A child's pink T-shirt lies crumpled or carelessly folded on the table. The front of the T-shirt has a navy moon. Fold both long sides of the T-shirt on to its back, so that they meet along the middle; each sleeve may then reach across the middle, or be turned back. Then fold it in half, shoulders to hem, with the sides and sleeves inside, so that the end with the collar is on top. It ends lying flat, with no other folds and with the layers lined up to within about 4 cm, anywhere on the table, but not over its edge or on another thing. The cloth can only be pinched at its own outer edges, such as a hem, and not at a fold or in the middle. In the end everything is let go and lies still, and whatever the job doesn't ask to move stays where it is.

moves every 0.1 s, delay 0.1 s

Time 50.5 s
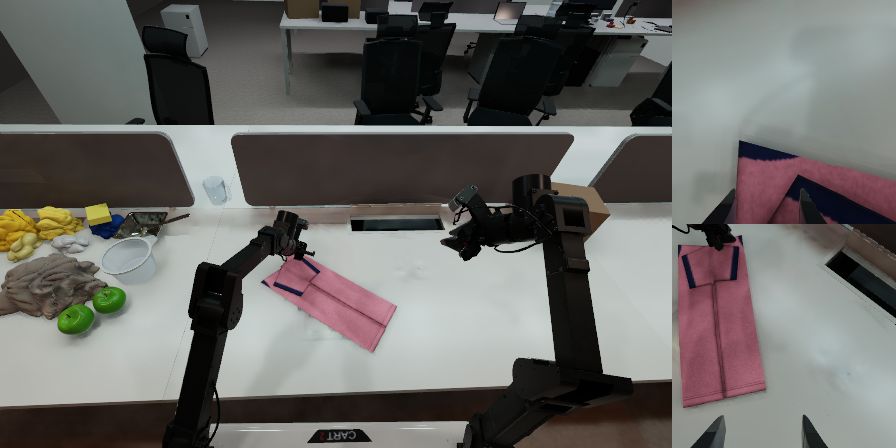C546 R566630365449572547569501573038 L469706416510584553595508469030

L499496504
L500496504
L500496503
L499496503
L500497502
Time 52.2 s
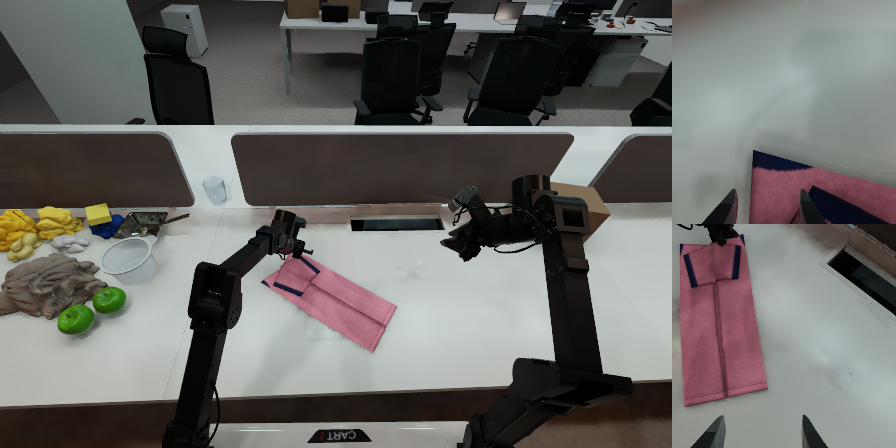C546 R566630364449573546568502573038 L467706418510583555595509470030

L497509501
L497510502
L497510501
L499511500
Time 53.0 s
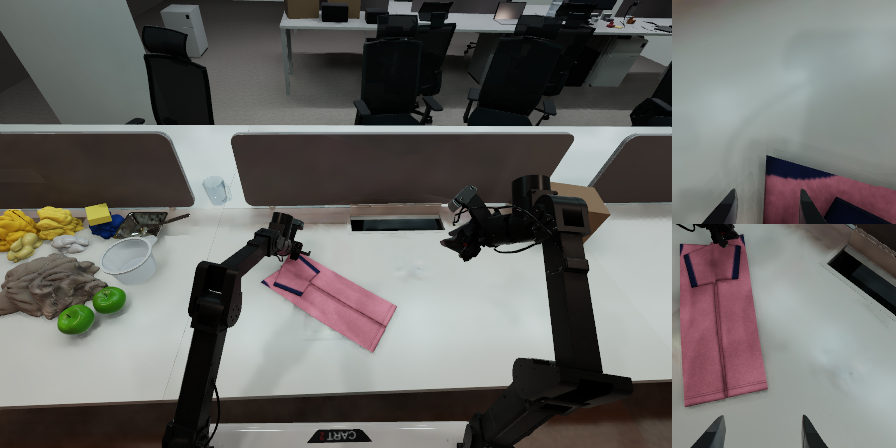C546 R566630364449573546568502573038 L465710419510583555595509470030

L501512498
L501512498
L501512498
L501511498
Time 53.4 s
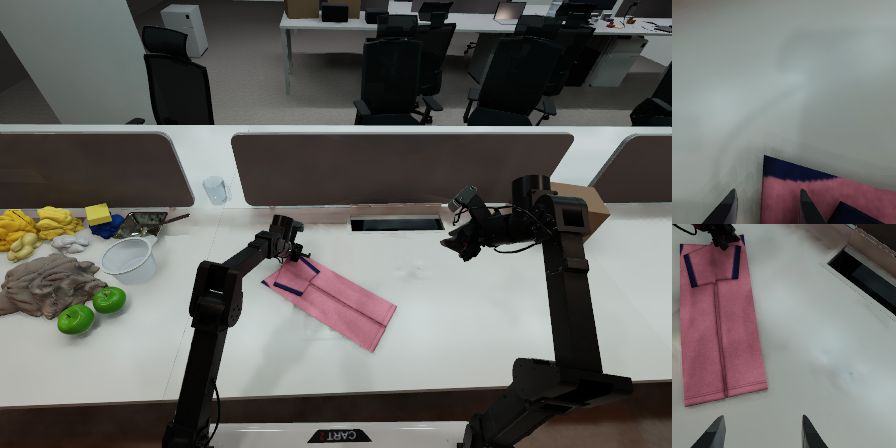C546 R566630364449573546568502573038 L465712419510582556595509470030

L500514497
L500517496
L500518495497501501500
L499520493496501501500
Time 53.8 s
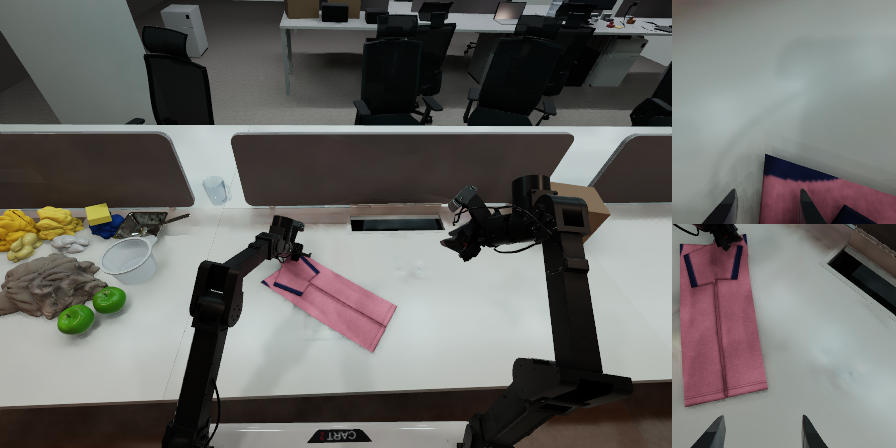C546 R566630364449573546568502573038 L465712421511581558595509470030

L500500500500500500500
L500500500
L500503498
L499504498
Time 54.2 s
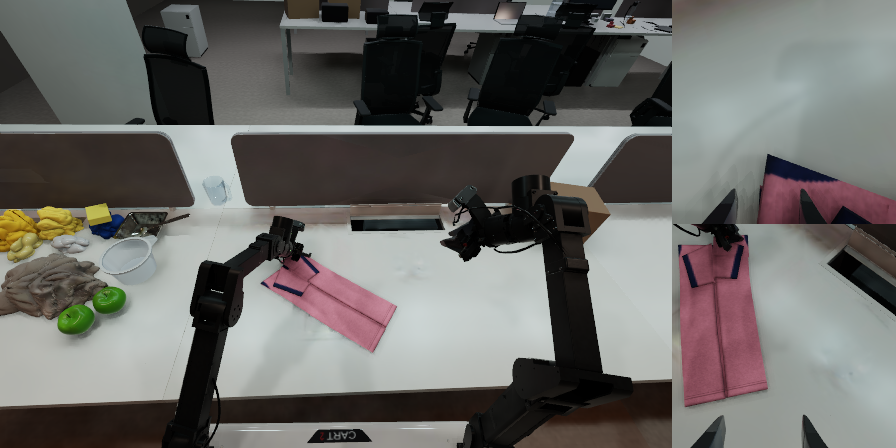C546 R566630364449573546568502573038 L466712421511580559595509470030

L499504498499500500469
L499504498499500500469
L500504498499500500483
L500504498499500500488
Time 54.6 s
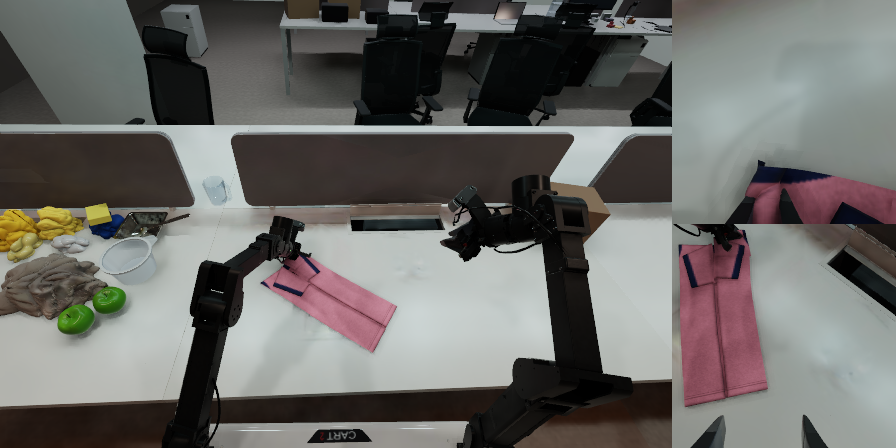C546 R566630364449573546568502573038 L466712421511580559595509470012

L500504498499500500488
L500504498499500500488
L499503498
L499503498
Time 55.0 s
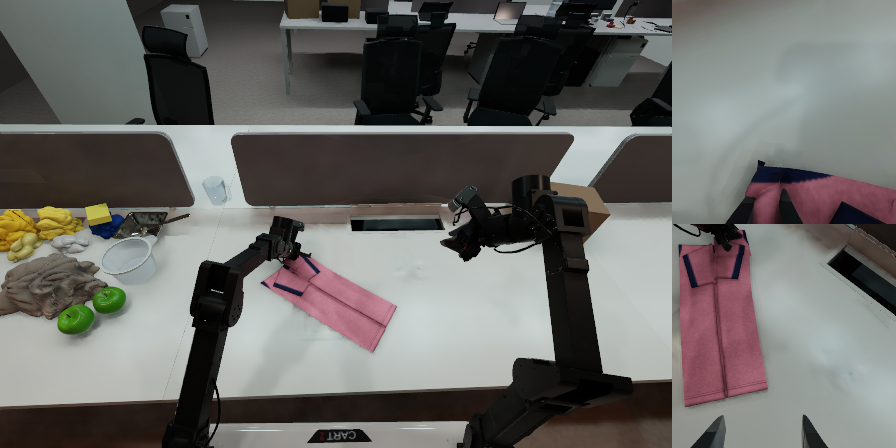C546 R566630364449573546568502573038 L466713422511580559595509470012

L500503498
L500503498
L500502498
L500502498
L499502499
L499502499
L500502498
L500502498
L499502499
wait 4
L504478495504500504490
L508454491509501508490
L515436489514502510490
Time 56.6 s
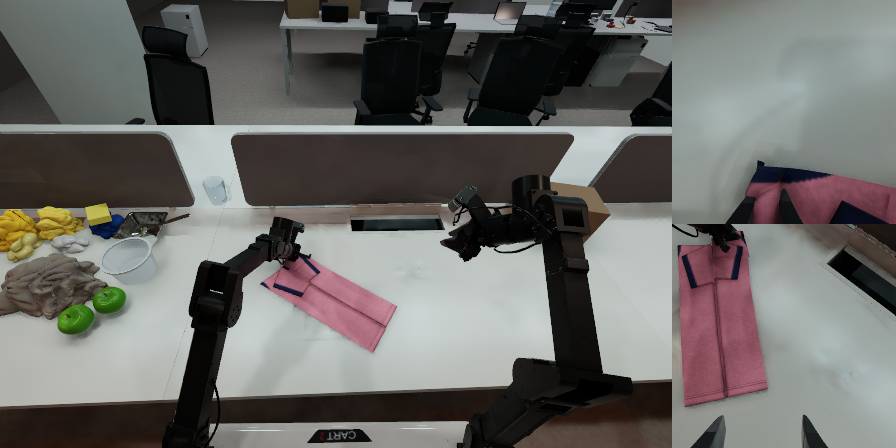C546 R566630364449573546568502573038 L465712419508581558595512470012

L522423494519503509490
L525427492518503509490
L524434490516503510490
L527440485515503510490
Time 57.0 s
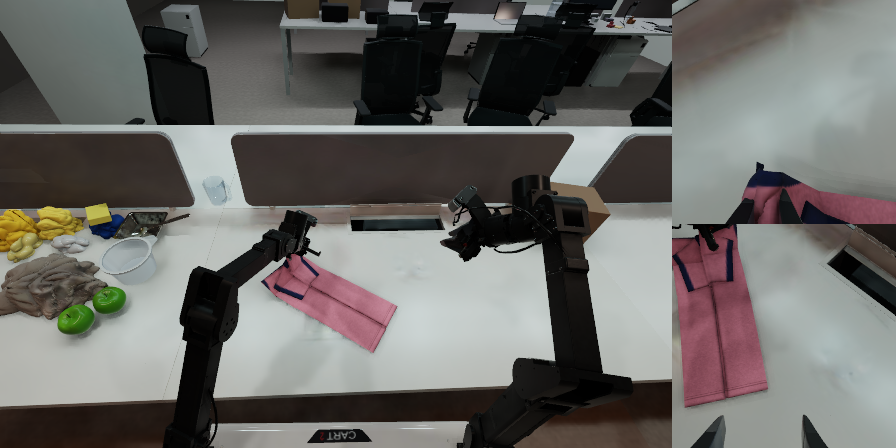C546 R566630364449573546568502573038 L474691413501573569590529468012

L530442482515503510490
L534445481515503509490
L536447480515504508490
L533454483513503506490
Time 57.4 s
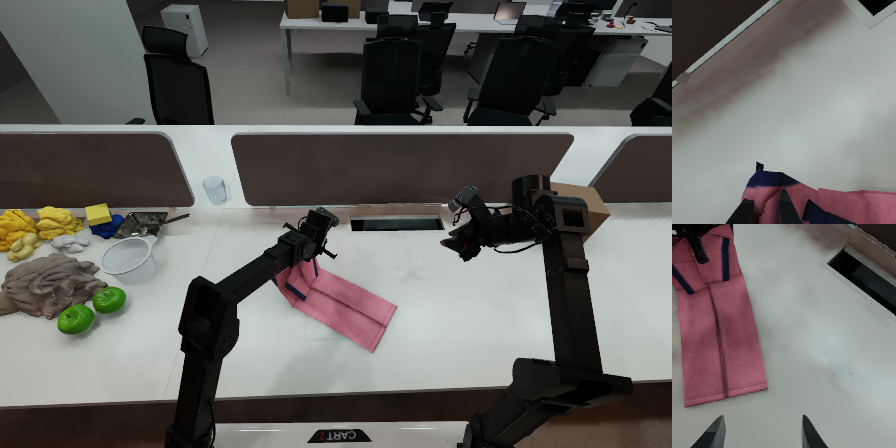C546 R566630364449573546568502573038 L486676404496564576582546466012

L530459485512502504490
L526465486511502503490
L528472485510502503490
L530477484511502502490
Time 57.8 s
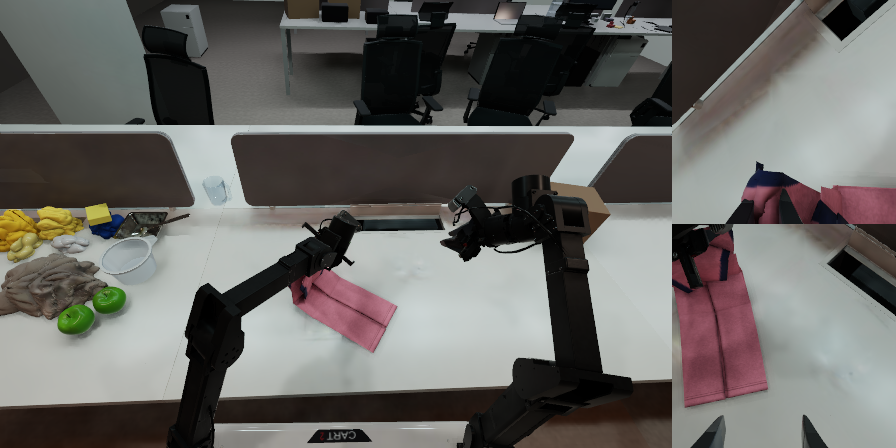C546 R566630364449573546568502573038 L499668397494558581574557465012

L531482483510501502490
L532489484509501502490
L532492484509501502490
L532492484509501502490
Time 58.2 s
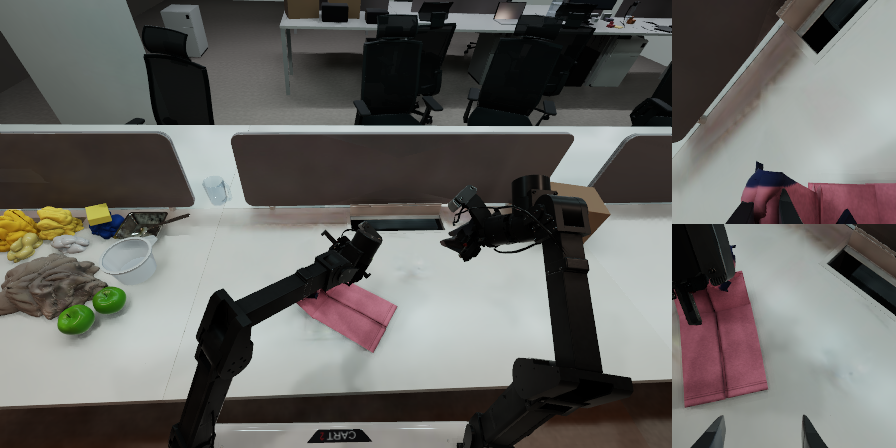C546 R566630364449573546568502573038 L510668389494553585567565464012

L531495485509500502490
L530499486509500502490
L528502487509500502490
L527504487509500501490
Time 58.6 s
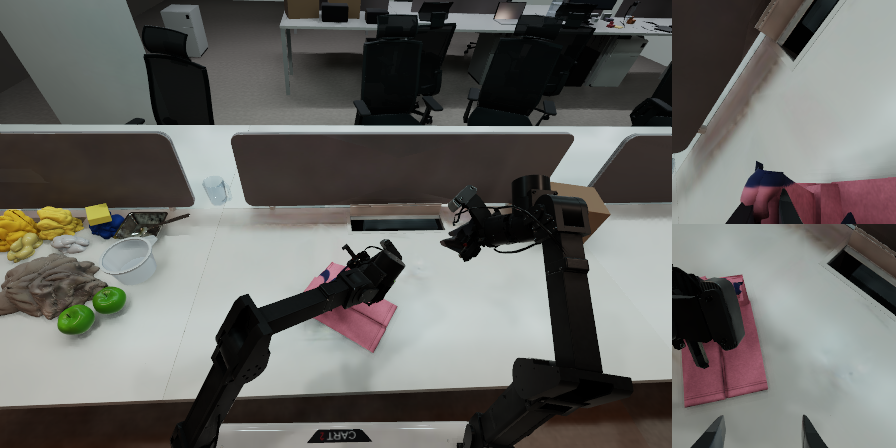C546 R566630364449573546568502573038 L522674382492549587559572465012

L526506487508500500490
L526508488507500499490
L526510488506500498490
L526510488505500497490
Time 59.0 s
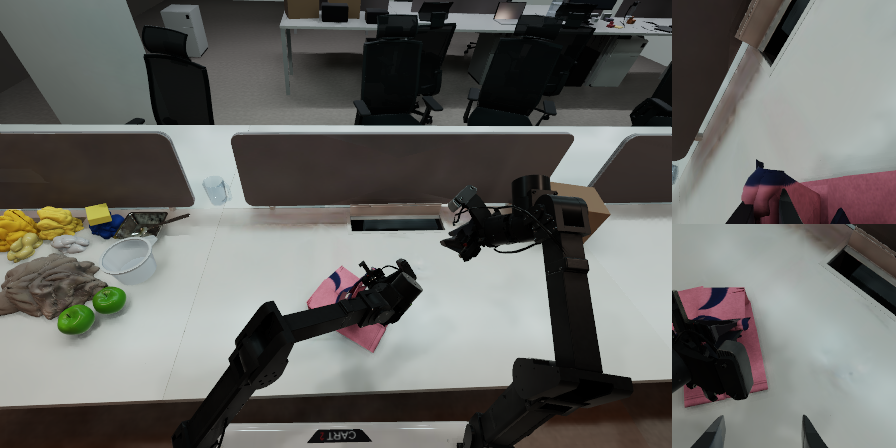C546 R566630364449573546568502573038 L531683376492545589553578466012

L526509487504500496490
L526511487503500495490
L524512488502500496490
L522511489502499496490
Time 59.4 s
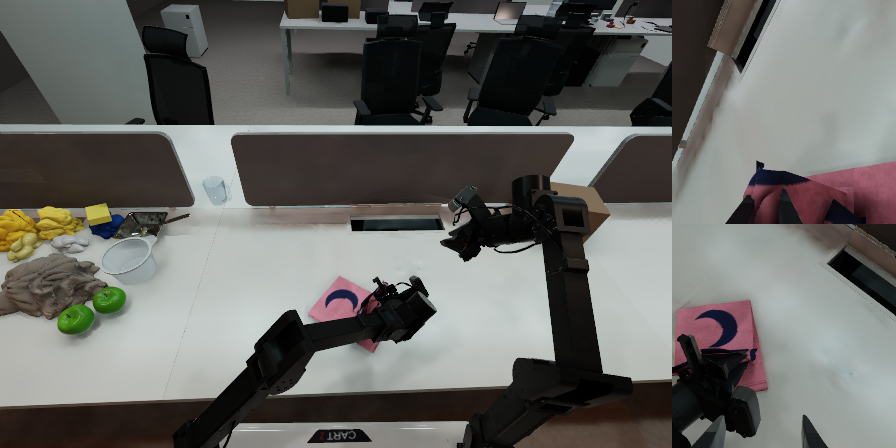C546 R566630364449573546568502573038 L540692370494545589550579464012

L521510490503499496490
L521511490503499495490
L516508493502499495490
L510503496502499496490
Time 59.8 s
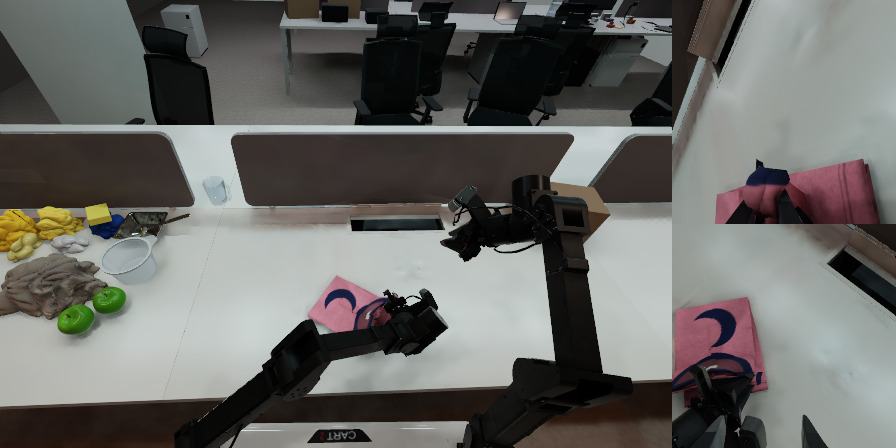C546 R566630364449573546568502573038 L546699366493544589549579464012

L508498499501500495522
L507497500500500495522
L507496500501500495516
L506490501502499494500
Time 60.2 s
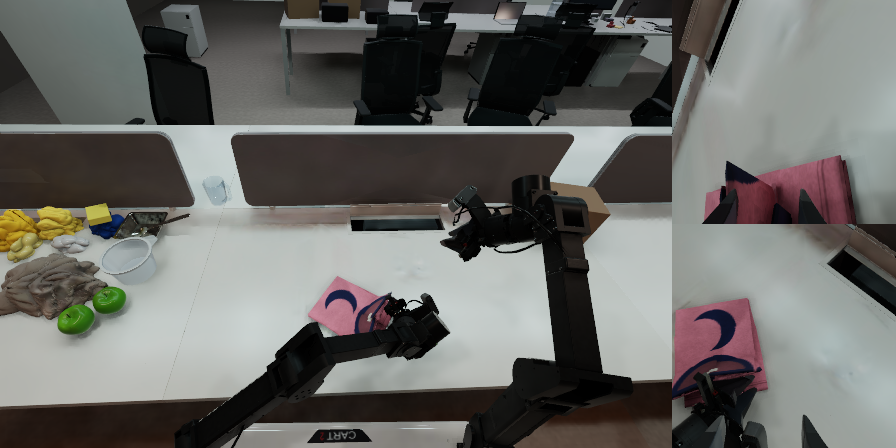C546 R566630364449573546568502573038 L547702365493545589548579463031

L506488501503499494500
L506488502503499494500
L505490501502499495500
L503490501502499497500
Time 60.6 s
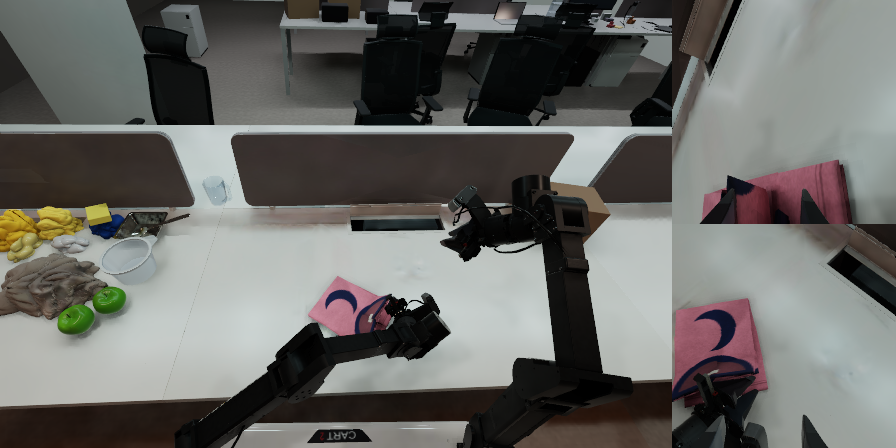C546 R566630364449573546568502573038 L548702365494545589551578464032

L501492501
L500477492497498492500
L500462484493496485500
L498459477490495480505
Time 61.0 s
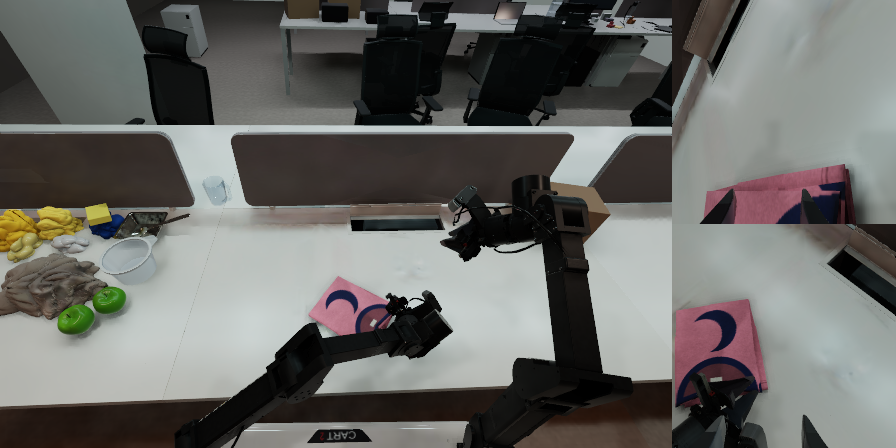C546 R566630364449573546568502573038 L549697364495546589556575464032

L496466475490495479505
L487479475489494481500
L481484474488493482500
L477484475489492482500
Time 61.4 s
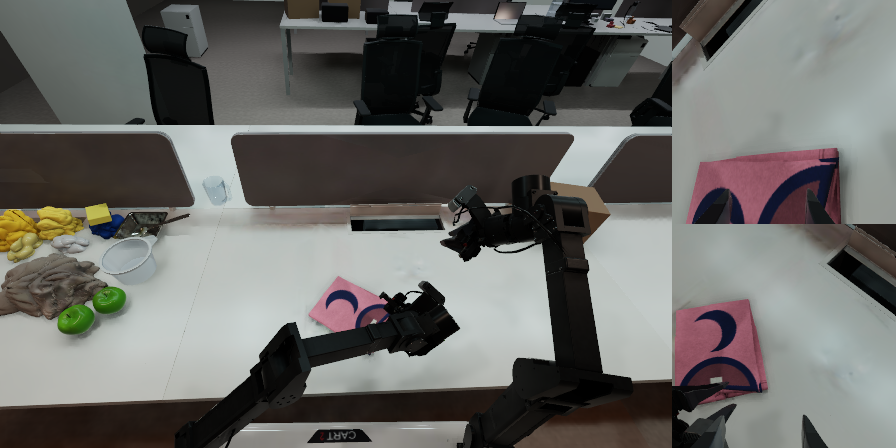C546 R566630364449573546568502573038 L547684355502556583576553463036

L474485476490492483500
L472489477490492484500
L470491477490493485500
L469493477491493486500
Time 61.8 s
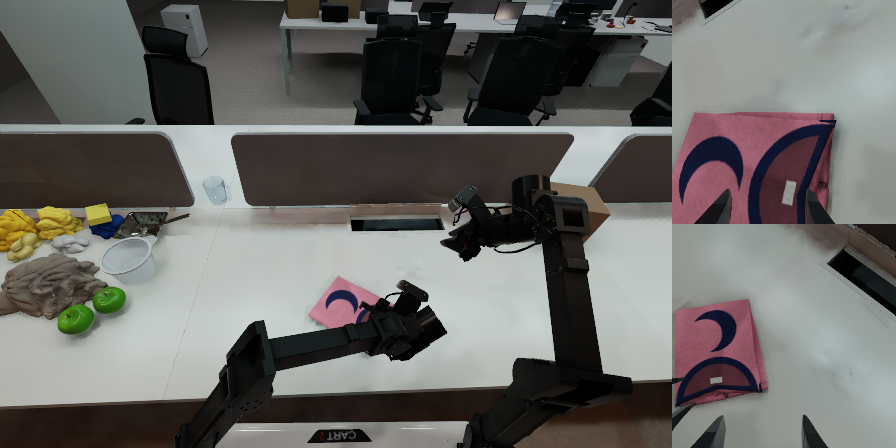C546 R566630364449573546568502573038 L537678346506564577589531467036

L471494479492493488500
L475496482493494489500
L482498487494496493500
L485500490495497494500
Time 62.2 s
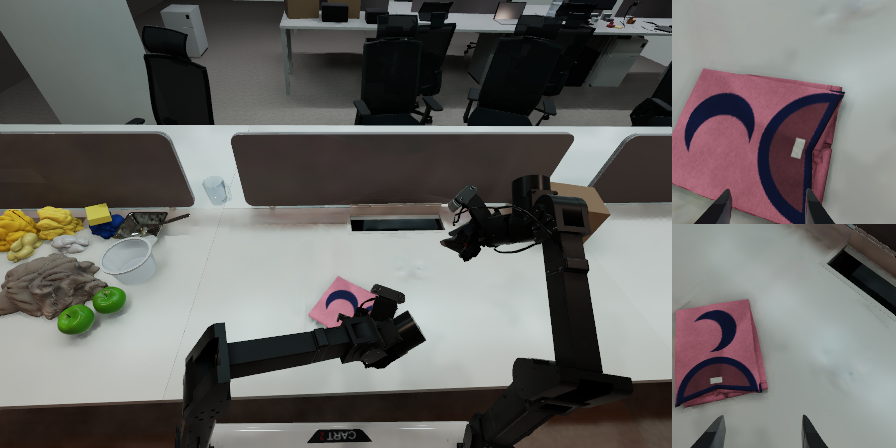C546 R566630364449573546568502573038 L526675339510568572595515473036

L486501490496497496500
L487501491496497496500
L489501492497498497500
L490502493497499498500
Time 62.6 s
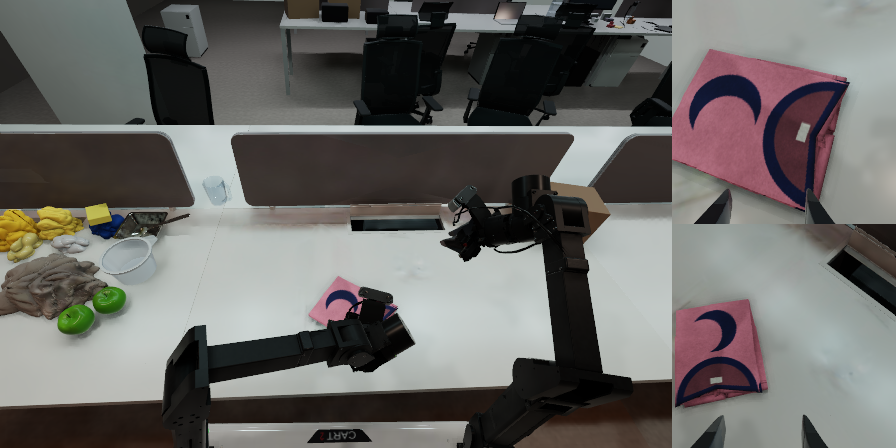C546 R566630364449573546568502573038 L522674335512570570597507476036

L491501494498499498500
L492501494498499498500
L493501495498499498500
L494501495497499498500
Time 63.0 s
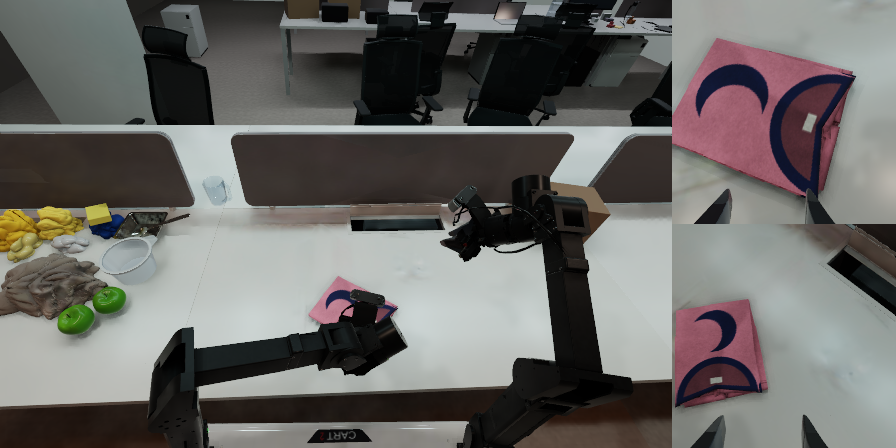C546 R566630364449573546568502573038 L519674334512571569597505478036

L496501496
L497502497
L497503498
L498503498
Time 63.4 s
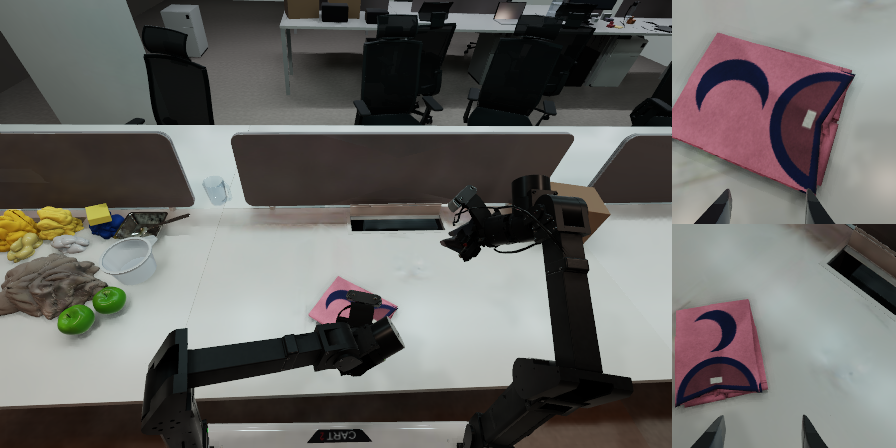C546 R566630364449573546568502573038 L518674333513572569598501479036

L498502498
L498502499
L498501499
hold
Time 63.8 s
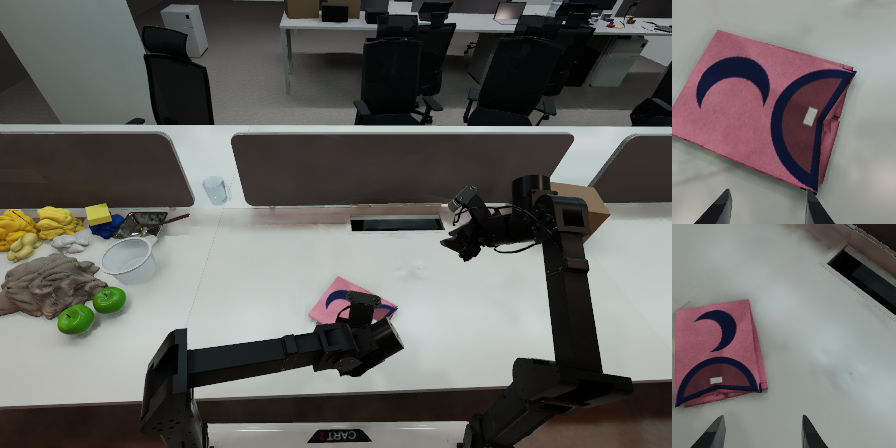C546 R566630364449573546568502573038 L517674332513572568598502479036

hold
hold
hold
hold
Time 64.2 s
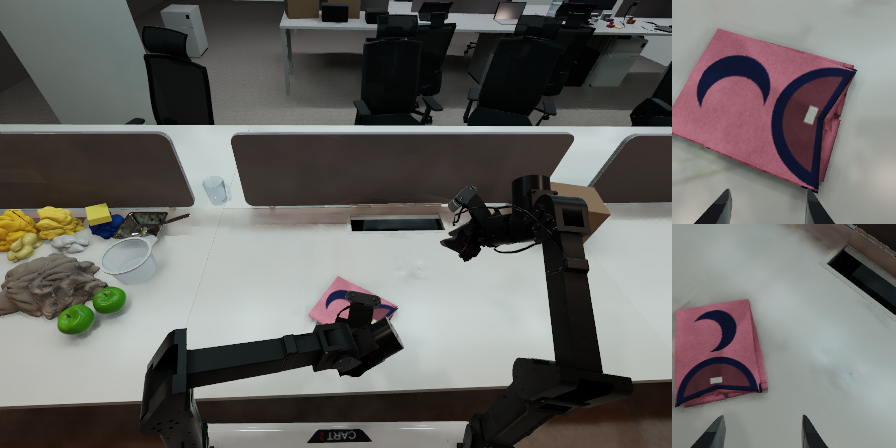C546 R566630364449573546568502573038 L517675332513572568598502479036

hold
hold
hold
hold
